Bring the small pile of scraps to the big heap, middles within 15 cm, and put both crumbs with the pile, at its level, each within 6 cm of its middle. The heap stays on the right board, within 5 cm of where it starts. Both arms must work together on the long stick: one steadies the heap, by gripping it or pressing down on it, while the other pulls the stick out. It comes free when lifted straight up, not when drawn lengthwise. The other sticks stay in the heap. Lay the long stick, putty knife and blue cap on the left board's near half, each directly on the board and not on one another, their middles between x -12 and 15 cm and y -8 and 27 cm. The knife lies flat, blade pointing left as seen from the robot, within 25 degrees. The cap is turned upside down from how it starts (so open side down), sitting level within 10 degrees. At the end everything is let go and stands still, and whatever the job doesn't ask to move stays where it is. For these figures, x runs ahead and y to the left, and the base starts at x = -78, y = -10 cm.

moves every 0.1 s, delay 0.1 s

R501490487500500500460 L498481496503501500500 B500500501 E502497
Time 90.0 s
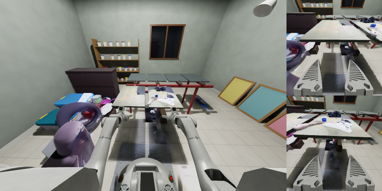C530 R571659413503562578600496499119e558603263 L456657413502561579600500498119e442603263 E500530

R501481474500500500460 L495463493505502500500
R502479466500500500460 L493457491505503500500
R502480464499500500479 L494457490505503499500
R503481464499500500490 L494457490506503499500
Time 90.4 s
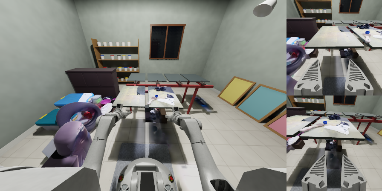C530 R571648401503562579600496499054e558604254 L453638411506554584600500494119e438603259 E500530

R503480465 L495458490506503500500
R502480465 L495458490505503500500
R501480465 L495457490505503500500
R501490478 L497475494503502500500
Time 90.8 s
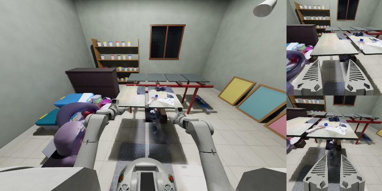C530 R572640389503562579600496499054e558605248 L451622408509548587600500490119e435603256 E500530

R501499492 L499494497
R501501498
R501501498
hold
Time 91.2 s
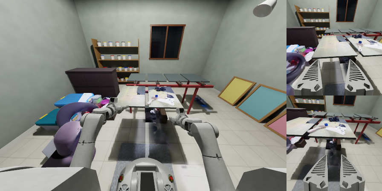C530 R572640387503562578600496499054e559605245 L451620407509547588599500489119e434602255 E500530

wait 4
R499499500e500500499
R497496502501500500500e501500498
R495491503503501499500e503500496
R491487504505502499500e505500494
R488486503505502499500e506500493
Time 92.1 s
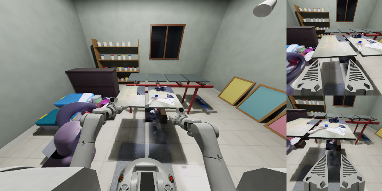C530 R569637388505559581600496497054e560605243 L451620407509547588599500489119e434602255 E500530

R488485500504503499500e507500493
R487485498504503500500e508500493
R487487495503504500500e508500491
R487490491502504501500e508500491
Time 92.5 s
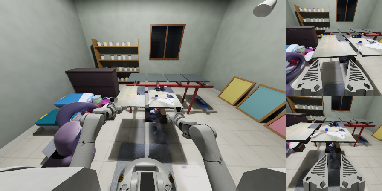C530 R565632387509556583600496492054e563605240 L451620407509547588599500489119e434602255 E500530

R489492488502504502500e509500490
R491496485500505502500e508500490
R491499484499504501500e507500493
R493500486499503501500e506500494
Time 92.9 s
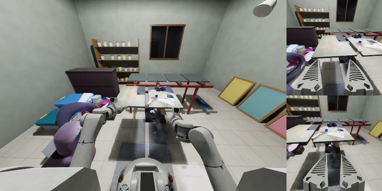C530 R560630380512556582599499486054e566605237 L451620407509547588599500489119e434602255 E500530

R495501488499503501500e505500495
R497500493e502500498
R498500498e501500500
hold
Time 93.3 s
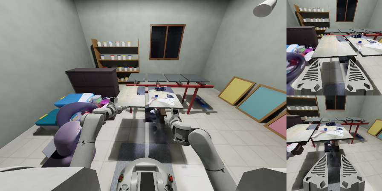C530 R559631378514557581599499484054e567605236 L451620407509547588599500489119e434602255 E500530

hold
hold
hold
hold
hold
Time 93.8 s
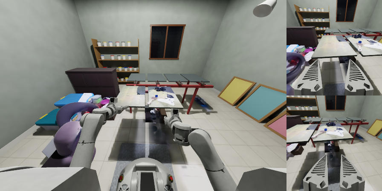C530 R559631378514557581599500484054e567605236 L451620407509547588599500489119e433602256 E500530

hold
B504503499
B508506497
B512509496
B515512496
B516513495
B517514495
B517514495
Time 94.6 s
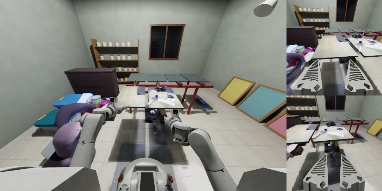C530 R558632380514557581599500483054e566607237 L450622409510547588599500489119e432604257 E500530

B517514495
B517514495
B517514495
B517514495
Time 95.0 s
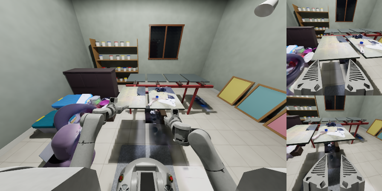C530 R556629379514557581599500483054e564604237 L448619409510547588599500489119e430601257 E500530

B517515495
B517515495
B517515495
B517514494
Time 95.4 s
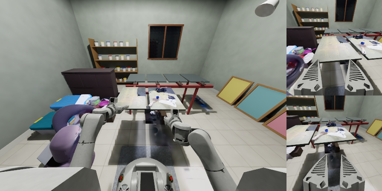C530 R553628384515557581598500482054e560603241 L446618414511547588599500488119e426600263 E500530

B517514494
B517514495
B517514495
B517514495
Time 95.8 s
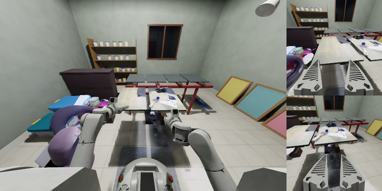C530 R557632376514557581599500484054e566606233 L449622405509547588599500489119e432604253 E500530

B517514495
B517514495
B517514495
B517514495
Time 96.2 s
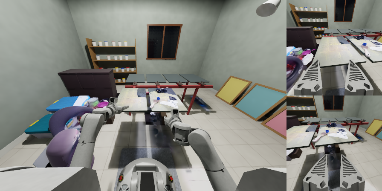C531 R556632379515557581598500482054e562607237 L448622410511547588599500488119e428604258 E500530

B517514495
B517514494
B517514494
B517515495
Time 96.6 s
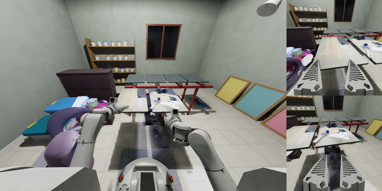C530 R553629378514557581599500483054e560603235 L445619408510547588599500489119e426601256 E500530

B517515495
B517515495
B517514495
B517514495
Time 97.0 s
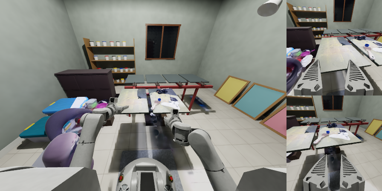C531 R553635375515557581598500483054e560610233 L446625405510547588599500488119e427607254 E500530

B517514495
B517514495
B517514494
B517514495
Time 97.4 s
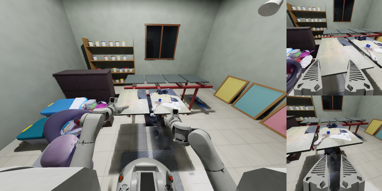C531 R555631376515557581598500482054e562606234 L448621407511547588599500488119e428603255 E500530

B517514495
B517514495
B517515495
B517515494
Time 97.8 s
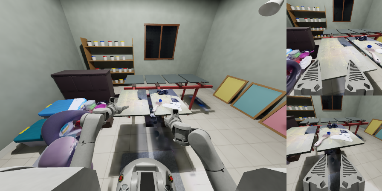C530 R556631378515557581598500482054e563606236 L449621409511547588599500488119e430603257 E500530

B517515494
B517514495
B517514495
B517514495
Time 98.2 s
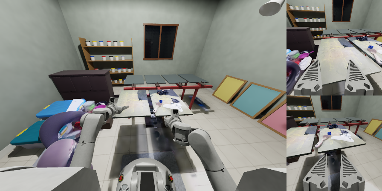C529 R556630381513557581599500484054e565605238 L448620409509547588599500490119e431602258 E500530

B517514495
B517514495
B517514495
B516514495
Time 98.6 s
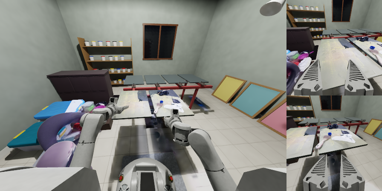C531 R555633376516557581598500480054e559608233 L448623408512547587599500486119e426605257 E500530

B516515495
B516515495
B517515494
B517514494
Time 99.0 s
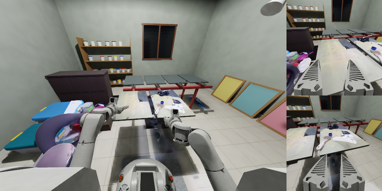C530 R556631379514557581599500483054e564606236 L448621408510547588599500489119e430603256 E500530

B517514495
B517514495
B517514495
B517514495
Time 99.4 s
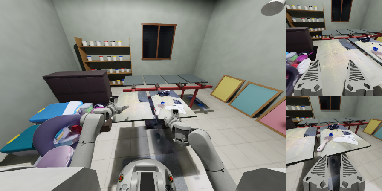C530 R556631378515557581598500483054e563606236 L449621408510547588599500488119e430603257 E500530

B517515495
B517515495
B517515495
B517514494
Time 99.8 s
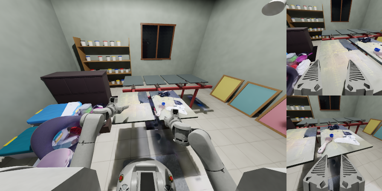C530 R556631377515557581598500482054e563606234 L448621407510547588599500488119e429603256 E500530

B517514494
B517514495
B517514495
B517515495
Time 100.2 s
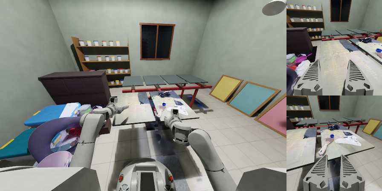C531 R556633377515557581598500482054e562608234 L448623408511547587599500487119e428605256 E500530

B517515495
B517515495
B517514495
B517514495
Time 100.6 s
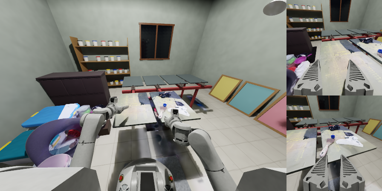C530 R555628382514557581598500483054e563602239 L448617412510547588599500488119e429599260 E500530

B517514494
B516514494
B516515494
B516515495
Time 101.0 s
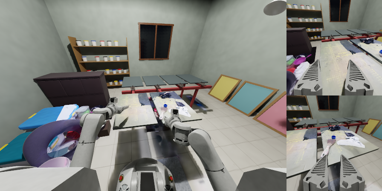C530 R554631379515557581598500483054e561605237 L447620409510547588599500488119e428602258 E500530

B517515495
B517514495
B517514495
B517514495
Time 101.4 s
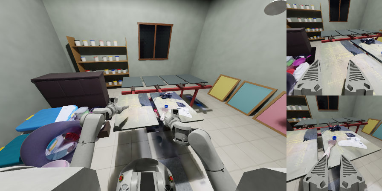C530 R555631379515557581598500483054e563606236 L448621409510547588599500488119e429603257 E500530

B517514495
B517515495
B517515495
B517515495
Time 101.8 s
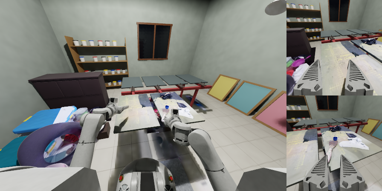C530 R551634380515557581598500483054e559609237 L444624410510547588599500488119e425606258 E500530

B517514495
B517514494
B516514495
B516514495
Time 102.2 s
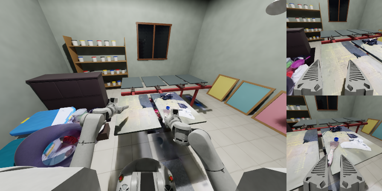C530 R556632378513557581599500484054e566606236 L448621407509547588599500490119e432603255 E500530

B516515495
B517515495
B517515494
B513511496
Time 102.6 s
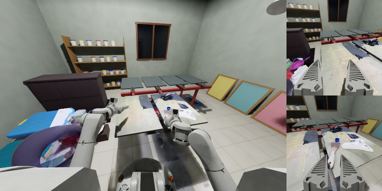C530 R553629378515557581598500482054e560604235 L446619409511547587599500487119e426601257 E500530

B509508498
B505505499
hold
hold
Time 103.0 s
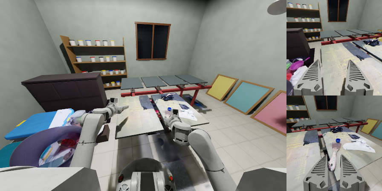C530 R556630376514557581599500484054e565605234 L448620405509547588599500489119e431602253 E500530

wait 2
R499506505
R498512511499500501500
R499513514e489501507
R501513515e487500505
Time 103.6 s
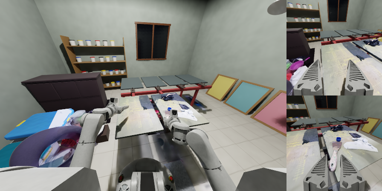C530 R555636380513558581599500484054e564605235 L448620405509547588599500489119e431602253 E500530

R502514512
R504512511
R504508509
R504507508
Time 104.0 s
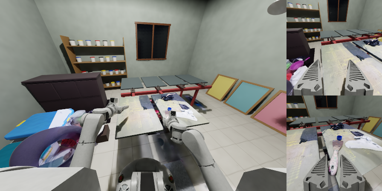C530 R556641383513558580599500484054e562605236 L448620405509547588599500489119e431602253 E500530

R503505507e494500502
R502503506e493500502
R501503503
R502502503
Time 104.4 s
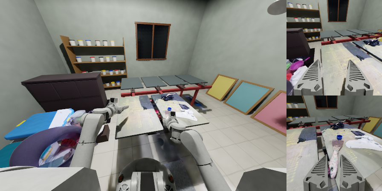C530 R557643384513558580599500484054e562605237 L448620405509547588599500489119e431602253 E500530

R502500503501501500492
R502498503501501500492
R500498502500500500484
R500499502500500500484
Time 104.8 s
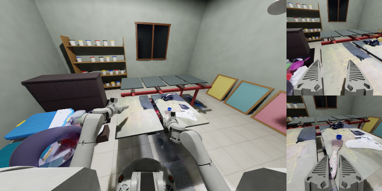C530 R557644385513558580599500483034e561605237 L448620405509547588599500489119e431602253 E500530

R501498502500500500484
R501498501500500500484
R501499501500500500484
R500499501500500500492
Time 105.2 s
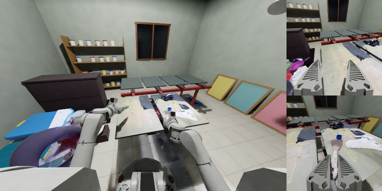C530 R557644385513558580599500483029e561605237 L448620405509547588599500489119e431602253 E500530

R500485501500500500492
R500472500500500500492
R500464501
R499464501
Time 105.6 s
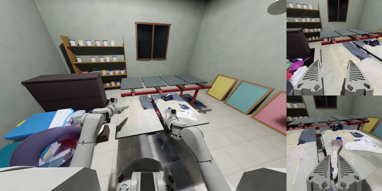C530 R557635385514558580599500483029e559605240 L448620405509547588599500489119e431602253 E500530

R499477502
R499490502
R500498500
hold
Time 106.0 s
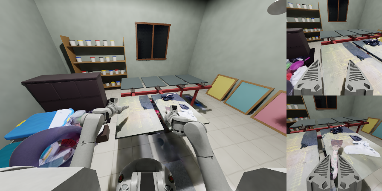C530 R557630385513558580599500484029e558605243 L448620405509547588599500489119e431602253 E500530

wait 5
R489500497500492500490
R478501495500485500490
R477503492500482499490
R477504491500481499490
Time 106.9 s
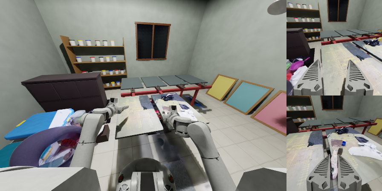C530 R549629384498557582600502501029e566605242 L448620405509547588599500489119e431602253 E500530

R478504491500482499490
R478502492500482499490
R477502493500482499490e551489507
R478501494500482499490e552486510
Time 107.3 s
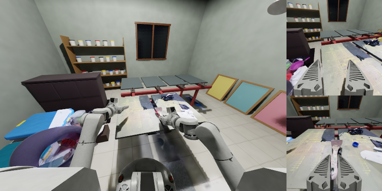C530 R537630380476557578596502528029e582603242 L448620405509547588599500489119e431602253 E500530

R480502495501482498490
R478502495501482498490
R479502495501482499490
R480501497501482499490
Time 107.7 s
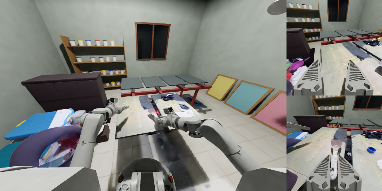C530 R525631376453557568583502556029e599596248 L448620405509547588599500489119e431602253 E500530

R480502497501482498490
R480500498501482498490
R481499499501482499490
R481498500501482499490
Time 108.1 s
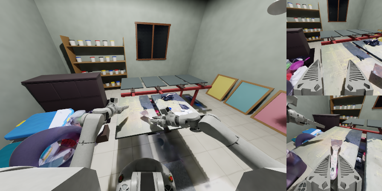C530 R514632372437557552564502576029e607590257 L448620405509547588599500489119e431602253 E500530

R481498500502483499490
R480497501502483499490
R479497500501482500490
R479495502502483500490
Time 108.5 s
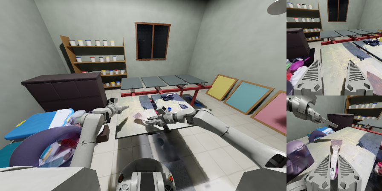C530 R504633368425557533542502591029e608587268 L448620405509547588599500489119e431602253 E500530

R479495503502483500490
R477495500502482500490
R477494502502482500490
R475495501502482500490
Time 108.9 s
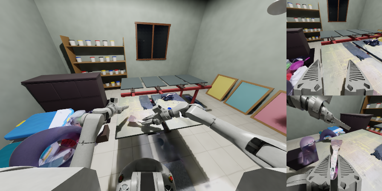C530 R495634366419557515519502598029e603585279 L448620405509547588599500489119e431602253 E500530

R475496501502482500490
R475497500502482501490
R478501501502484501490
R481505501501485500490
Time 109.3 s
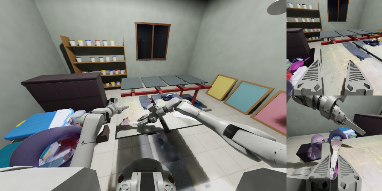C530 R486635364418557495494501600029e593583291 L448620405509547588599500489119e431602253 E500530

R488509501501488500490
R493509503501491500490e481488521
R498511502501495500490e492490513
R501506507
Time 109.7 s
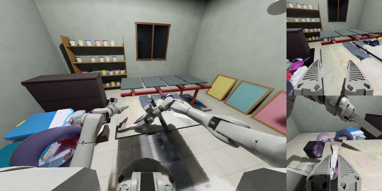C530 R482640363419557484480500598029e584580299 L448620405509547588599500489119e431602253 E500530

R501506504
R500507500
R501507500
R501507499e504494504
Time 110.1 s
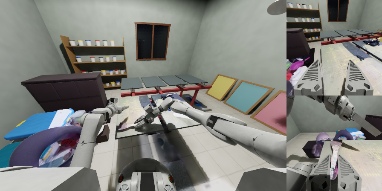C530 R482641364419556484481500598029e584579300 L448620405509547588599500489119e431602253 E500530

R501506499500500499530e506493504
R504499506501501499530
R503499504500500499519
R502501500
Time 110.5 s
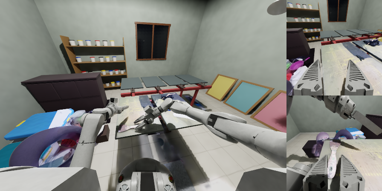C530 R482642364419557484480500598057e585578301 L448620405509547588599500489119e431602253 E500530

R502478500
R502455500
R503466503
R503489502
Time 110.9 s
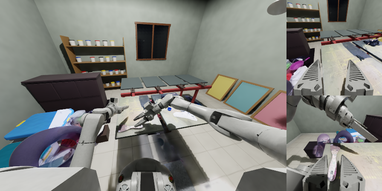C530 R482631364419557484480500598058e588575302 L448620405509547588599500489119e431602253 E500530

hold
hold
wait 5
R502500504500502500500e504498499
R509500515501506500500e511492501
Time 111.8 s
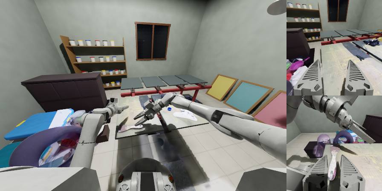C530 R483630364419557484481500598058e591573302 L448620405509547588599500489119e431602253 E500530

R519501529501511499500e520484502
R534500545501516497500e528475503
R552498560502522496500e535468501
R572498572502529496500e540463496
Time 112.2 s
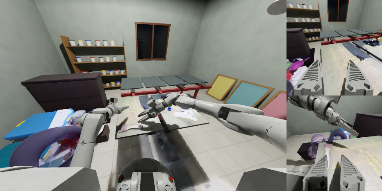C530 R498633383420559507509502600058e602563301 L448620405509547588599500489119e431602253 E500530

R593498576501534495500e542460490
R612496575501537495500e541460485
R623495566500538495500e537463480
R626495552500537496500e532469477
